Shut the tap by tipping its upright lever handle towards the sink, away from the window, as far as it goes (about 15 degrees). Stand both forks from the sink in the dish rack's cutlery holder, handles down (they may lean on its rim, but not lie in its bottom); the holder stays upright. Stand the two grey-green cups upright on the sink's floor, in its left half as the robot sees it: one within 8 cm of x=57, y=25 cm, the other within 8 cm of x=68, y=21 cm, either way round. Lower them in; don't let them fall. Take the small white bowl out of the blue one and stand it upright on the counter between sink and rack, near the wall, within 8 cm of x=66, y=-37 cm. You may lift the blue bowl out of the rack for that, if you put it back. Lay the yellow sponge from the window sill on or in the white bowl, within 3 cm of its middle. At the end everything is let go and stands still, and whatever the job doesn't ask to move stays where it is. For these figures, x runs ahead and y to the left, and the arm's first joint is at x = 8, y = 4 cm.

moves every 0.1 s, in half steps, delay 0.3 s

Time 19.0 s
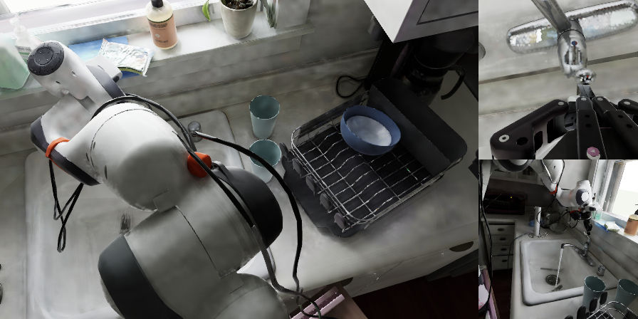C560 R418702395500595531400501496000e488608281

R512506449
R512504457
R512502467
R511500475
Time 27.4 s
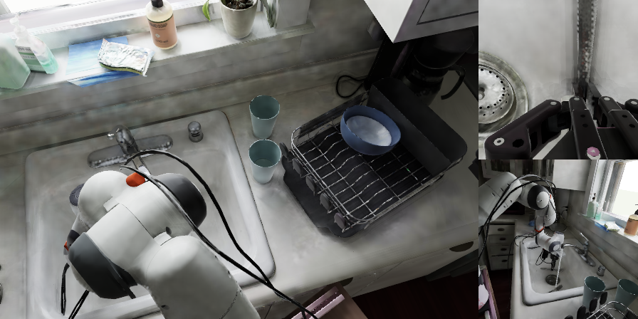C560 R406796338499600492400500507011e463641296

R504446498
R504420498
R502404498
R506400492
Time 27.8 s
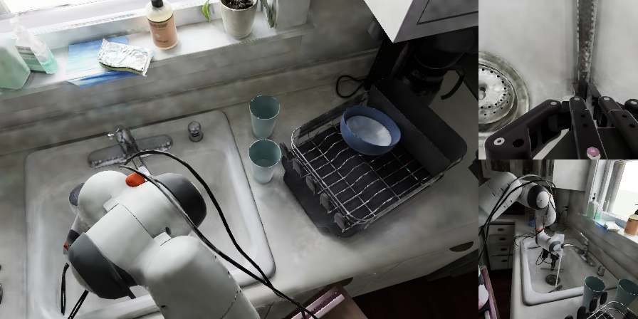C560 R406795338500600491400500507011e463640296

R509422486
R513446479
R513468477
R511478479
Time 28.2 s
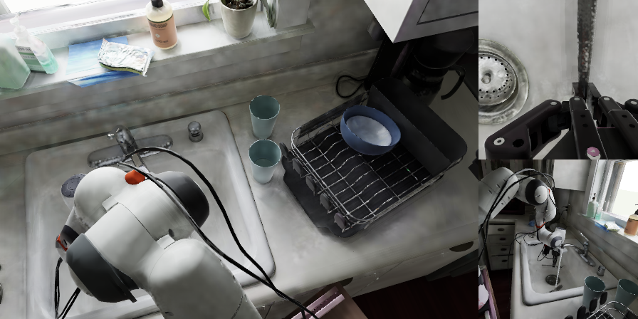C560 R405785340500600492400501506011e465635294

R507480482
R505480484
R503480486
R501482488
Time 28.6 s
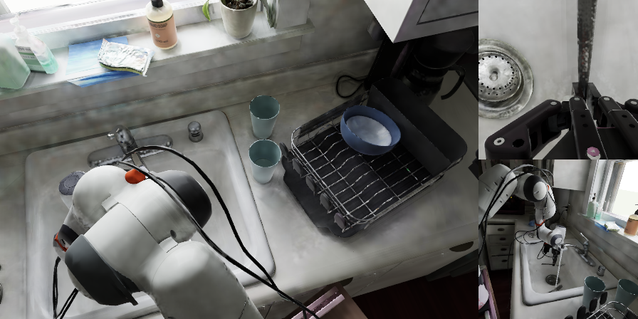C560 R406784339501600492400501506011e466632293

R502488492
R500494496
R500500500
R500504504
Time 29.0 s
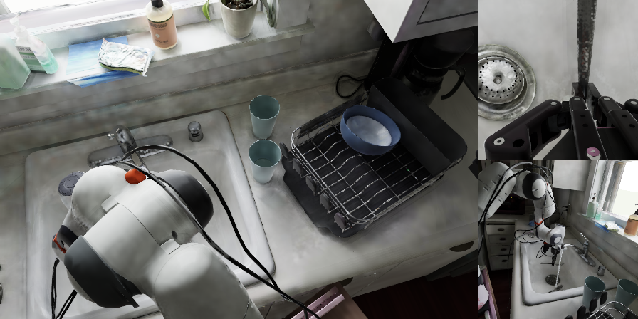C560 R406781338500600492400501507011e467630292

R500506504
R498506504
R498506502
R496506502
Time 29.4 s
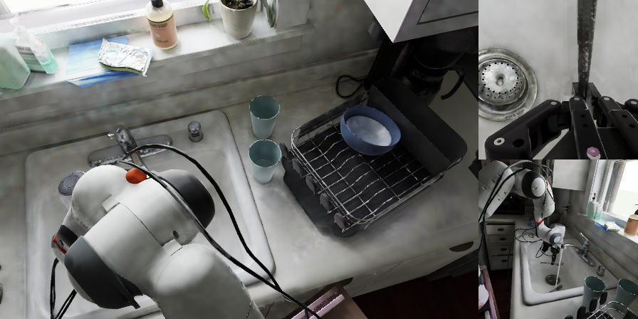C560 R407780337500600491400501508011e467629292

R496506502
R496506502
R498506502
R498468502
R498432504
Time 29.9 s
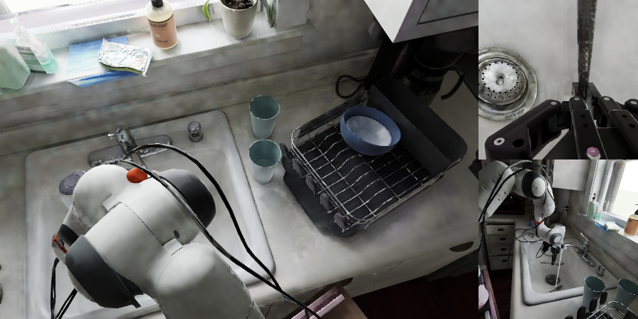C560 R407780337500600491400501507011e467629292

R500384506500502502490
R506344506
R514320501502504500490
R522314495
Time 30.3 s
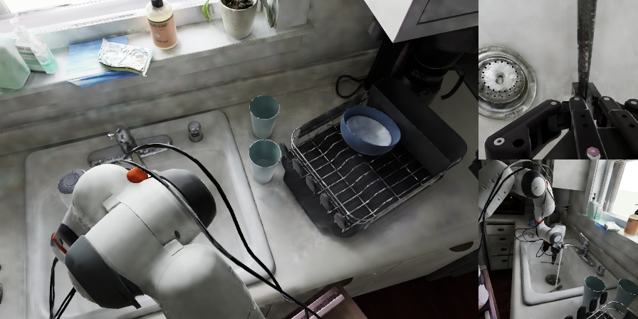C560 R406776338499600491400500507011e469626290

R527318489502504498490
R527324487
R529328489500506498490
R528332491
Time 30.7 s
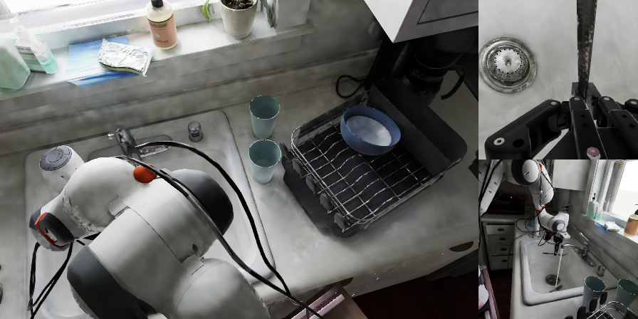C560 R405751341499600491400499508011e476615283

R528332495
R526332499502506500490
R538336504502508500490
R552342507504510500490
